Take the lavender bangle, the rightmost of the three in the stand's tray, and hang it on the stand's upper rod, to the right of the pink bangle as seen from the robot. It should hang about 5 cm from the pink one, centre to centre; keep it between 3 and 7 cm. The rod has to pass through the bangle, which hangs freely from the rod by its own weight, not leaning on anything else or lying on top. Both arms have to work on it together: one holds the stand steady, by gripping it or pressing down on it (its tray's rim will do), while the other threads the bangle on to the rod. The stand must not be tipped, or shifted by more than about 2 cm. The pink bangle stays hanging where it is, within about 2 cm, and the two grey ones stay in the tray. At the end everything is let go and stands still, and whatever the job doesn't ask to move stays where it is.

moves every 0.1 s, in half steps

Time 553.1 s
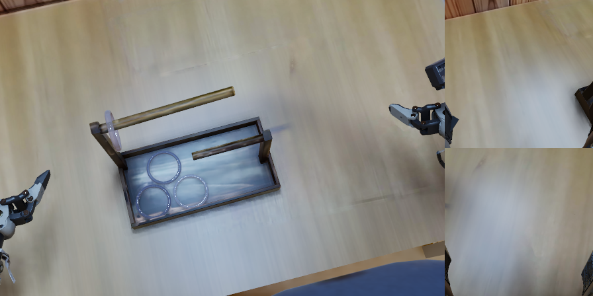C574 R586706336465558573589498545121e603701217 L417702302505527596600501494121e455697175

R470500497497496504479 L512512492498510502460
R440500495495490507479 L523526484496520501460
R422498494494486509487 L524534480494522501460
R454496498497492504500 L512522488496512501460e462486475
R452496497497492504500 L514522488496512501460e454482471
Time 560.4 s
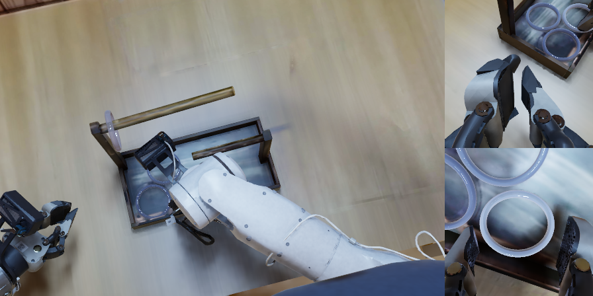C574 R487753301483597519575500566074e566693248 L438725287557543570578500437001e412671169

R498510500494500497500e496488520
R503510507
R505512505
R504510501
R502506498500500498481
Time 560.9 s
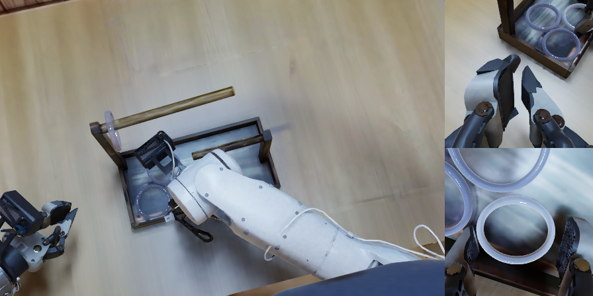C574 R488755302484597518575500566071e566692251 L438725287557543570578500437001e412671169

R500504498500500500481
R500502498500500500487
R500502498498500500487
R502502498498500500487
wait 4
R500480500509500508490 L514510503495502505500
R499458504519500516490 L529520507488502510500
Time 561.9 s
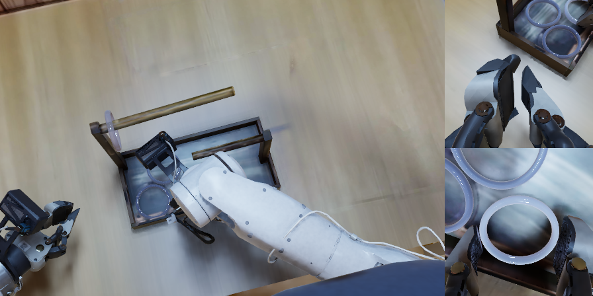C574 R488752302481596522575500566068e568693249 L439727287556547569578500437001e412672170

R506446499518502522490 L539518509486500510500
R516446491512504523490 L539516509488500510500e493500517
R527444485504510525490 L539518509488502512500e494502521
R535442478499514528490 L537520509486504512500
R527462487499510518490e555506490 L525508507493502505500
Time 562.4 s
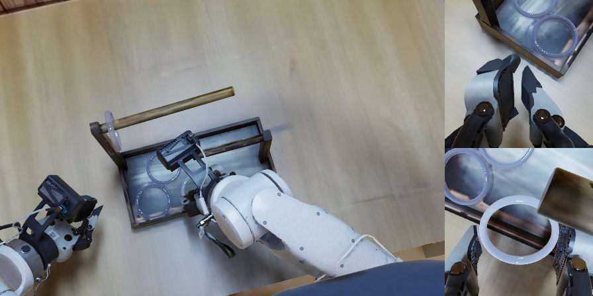C574 R492739298463589529579513560068e583699242 L447732289551560562577500436001e412673175

R526462489498510520490e555502490 L525508507493500505500
R532446492499512526490 L527516507488500510500
R529456495500510520490 L527508507493502507500
R529456497498510522490 L527508509493502507500
R531442500497514530490 L531518510488500510500
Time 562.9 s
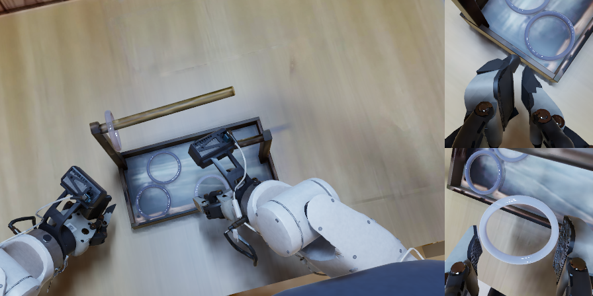C574 R499728295448580530579531552068e594700236 L453737290545570556577501437001e413676179

R526458505498512520490 L527508509493500505500
R525460509498510522490e533498478 L523506508
R528444515496514532490e532500467 L519514508
R537438533496518534490 L521518508
R532440538496516534490 L521518510
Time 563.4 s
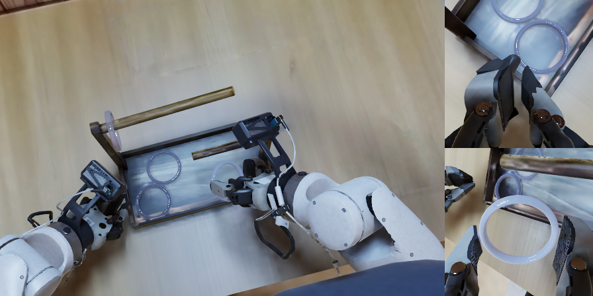C574 R505715299433566533573554542068e601700227 L458740292544571554577500437001e416679182

R520464526498510520490 L513510506
R517466532498512520490 L511510504
R517452542495514530490 L511512506
R516466535496510522490 L509510504
R515470537498510522490 L508510503
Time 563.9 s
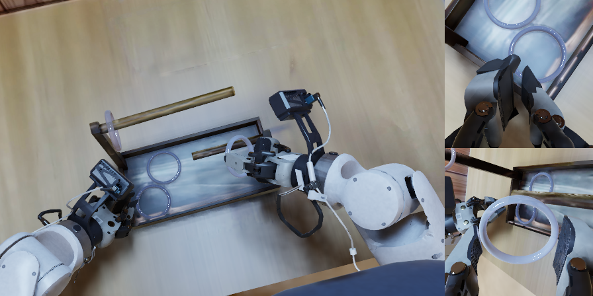C574 R509706307424553537564569534068e600701223 L461742293544571554577500437001e418681183

R517462550497514530490 L508514503
R515474539496512520490 L508510501
R513478541496510522490 L504508501
R514470555496512532490 L502508502
R520474569496516534490 L500510500
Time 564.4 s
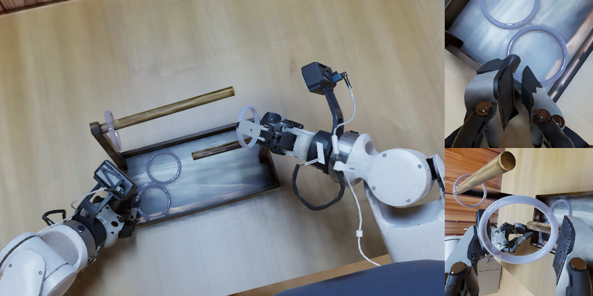C574 R513699318417535543548584525068e594703222 L462745294544571554577500437001e419682184

R513480561495514528490 L500508498
R509486550496510522490 L500506498
R503488529500506512490 L500504498
R502492525500506510490 L501504496
R501492527500504512490 L501506496
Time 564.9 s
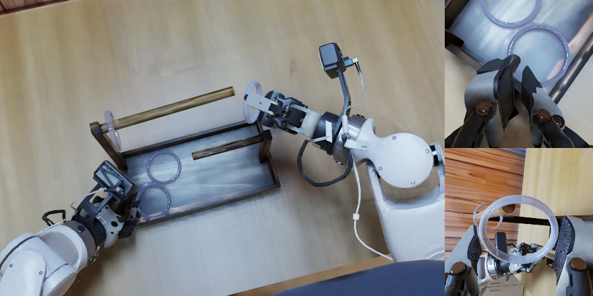C574 R514697327415523548536591520068e589703223 L461746294544571555577500437001e419682184

R503494527498504512490 L499506496
R502492525498506510490 L499508494500500500505
R500492520501504508490 L499508494500500500505
R501492516501504508490 L497508493
R503494519501504508490 L497508493
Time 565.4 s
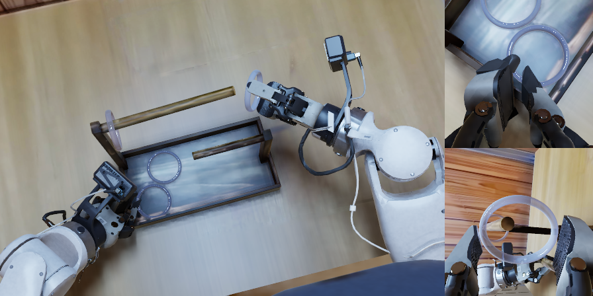C574 R515697332415517550529594518068e586703225 L461745294545570556577501437002e419682184

R501494518501504506490 L497510493
R501494516499504506490 L497510493
R500492510 L497510493
R501492506 L497510493
R501492504 L497510493
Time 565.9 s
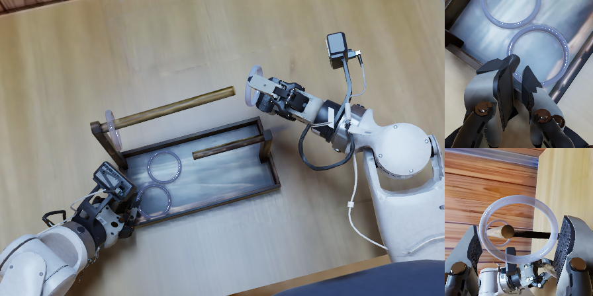C574 R515697334415515551527595516068e585703226 L462745294545570556577501437002e419682184

R499494504 L497510493
R499494504 L497510493
R499494504 L497510493
R500496502 L497510493
L497510493
L497510493
R483500493 L497510493
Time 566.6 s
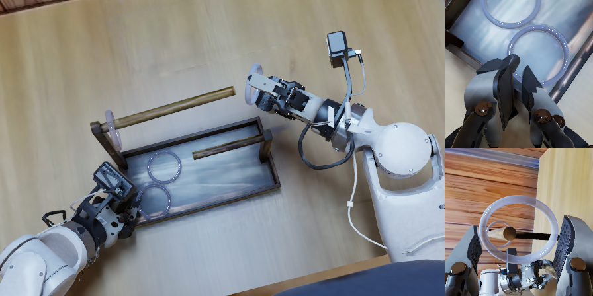C574 R515696334416515552527595517068e584703226 L462745294545570556577501437002e419682184

R464504485500500498490 L495510493
R451504479 L495510493
R451502481 L497510493
R449500480 L497510493
R445502480 L497510493
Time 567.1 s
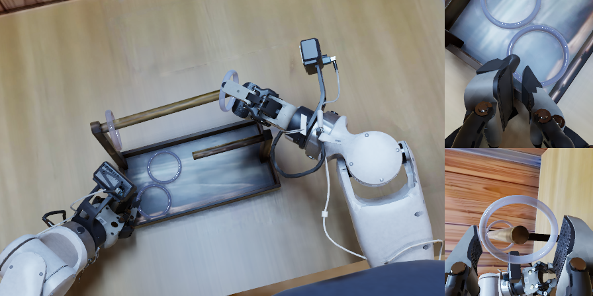C574 R503696331416515552528595517068e580703224 L462745294545570556577501437002e419682184

R437500476 L497510493
R430500473 L497510493
R451502479 L497510493
R451504479 L497510493
R441504479 L496510491
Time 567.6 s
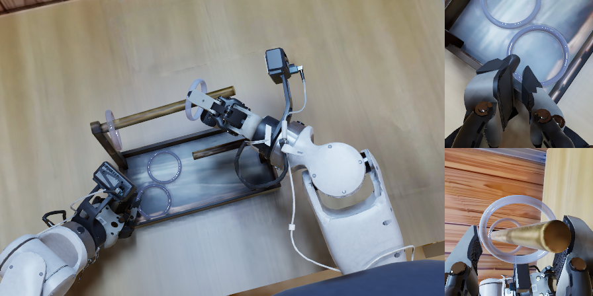C574 R490696326416515552528595517068e574703222 L462745294545570556577501437002e419682184

R449502478 L495510493
R457504480499492496490 L497510493
R460508483498488491490 L497510493
R459502482497488493490 L497510493
R472500489499492496490 L497510493
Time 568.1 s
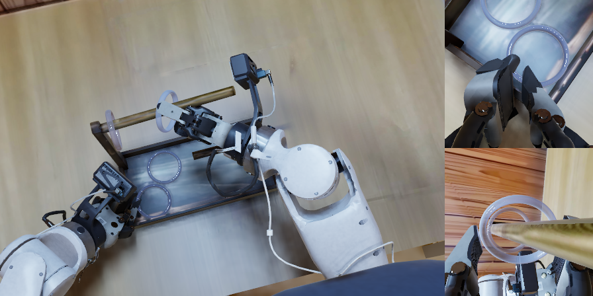C574 R479696322413519546530594518068e570702225 L462745294545570556577501437002e419682184

R476502485497488495490 L497510493
R480506486495486495490 L497510493
R484506489497486495490 L497510493
R487506492497488495490 L497510493
R489504494499490496490 L497510493
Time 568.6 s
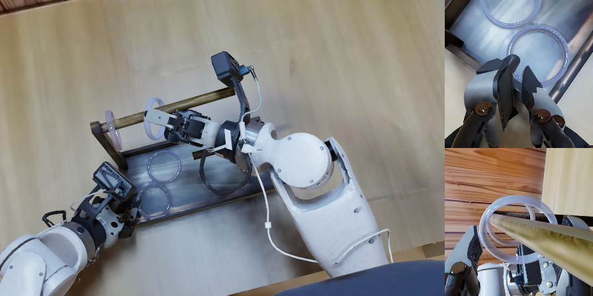C574 R475697319410524536532593518068e570701230 L462745294545570556577501437002e419682184

R491506492496486499490 L497510493
R492508488492482501490 L495510493
R497510493492482499490 L495510493
R498506498496488499490 L497510493
R502504502 L497510493
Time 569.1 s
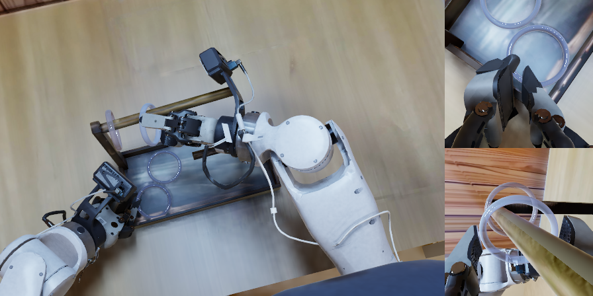C574 R473698317406525523529594518068e570700235 L462745294545570556577501437002e419682184

L497510493
L497510493
L497510493
L497510493
L497510493
L497510493
L497510493
R500500500500500500522 L497510493
R500500500500500500522 L495510493
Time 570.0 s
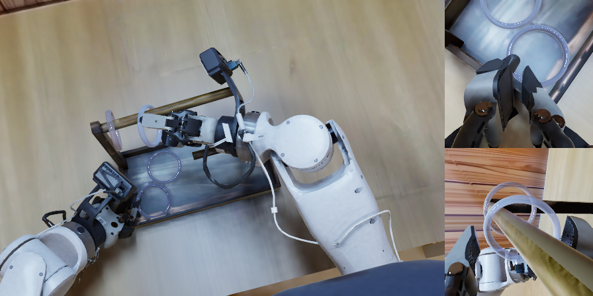C574 R473698317406525523529594518079e571700235 L462745294545570556577501437002e419682184

R500500500500500500516 L495510493
L497510493
L497510493
L497510493
L497510493
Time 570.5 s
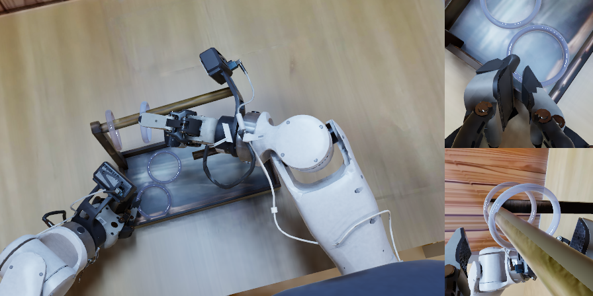C574 R473698317406525523529594518088e571700235 L462745294545570556577501437002e419682183

R517492495500500498500 L499498496
R534486490501502496500 L502484498
R547486486 L491470496
R550492481501500496500 L475458491
R554496483 L457462482
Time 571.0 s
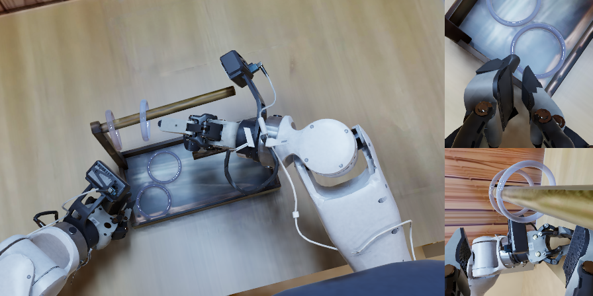C574 R483695314407527523532593518088e576701232 L459740292545571555577500437002e416680182

R549494487500500500500 L453468477
R540498491 L459476480
R534496494500502502500 L466482484
R529494497 L472486487
R525496496 L476488489
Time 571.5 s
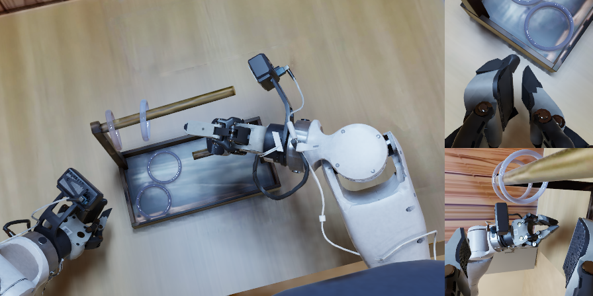C574 R492694312406526523531594518088e581702229 L450735288545571555577500437002e411673177

R521496498 L481488490
R517498497 L485490491
R513498498500500502500 L489492494
R511498498 L489494494
R511498498 L489494494
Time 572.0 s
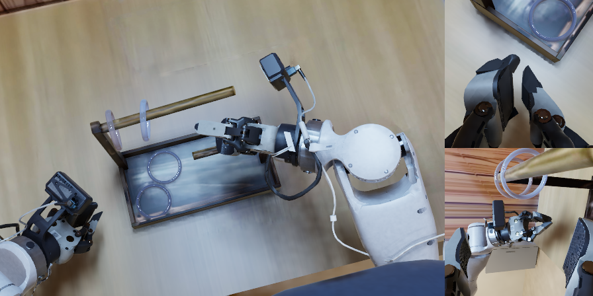C574 R495692312406525523530594518088e583702228 L446733286544571555577500437002e409670175

R511498498 L489494494
R511498498 L492494497
R506500499 L496496497
hold
hold
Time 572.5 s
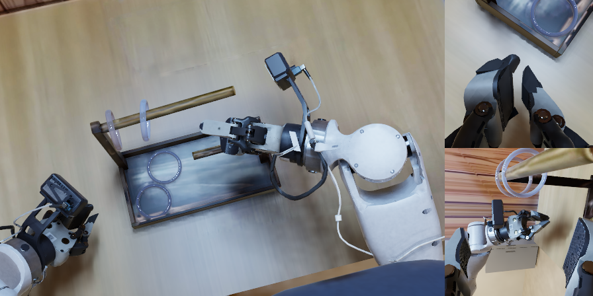C574 R497692312406525523530594518088e584703228 L445732285544571555577500437002e409669175

hold
hold
hold
hold
hold
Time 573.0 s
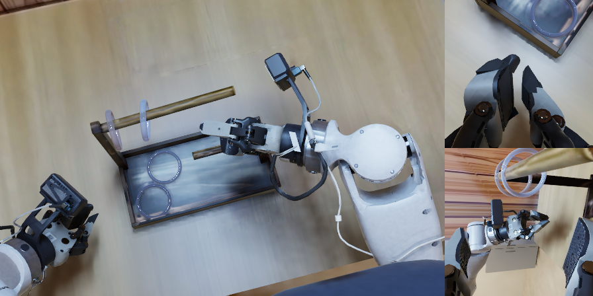C574 R497692312406525523530594518088e584703228 L445732285545571555577500437002e409669174

hold
hold
hold
hold
hold
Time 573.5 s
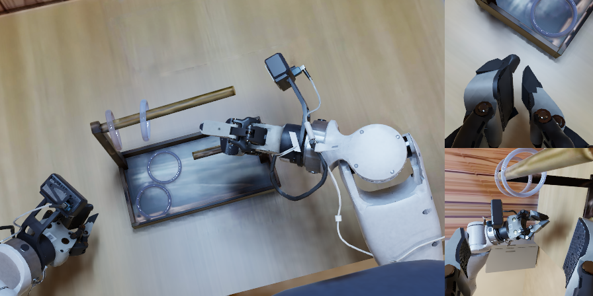C574 R497692312406525523530594518088e584703228 L445732285545571555577500437002e409669174

done
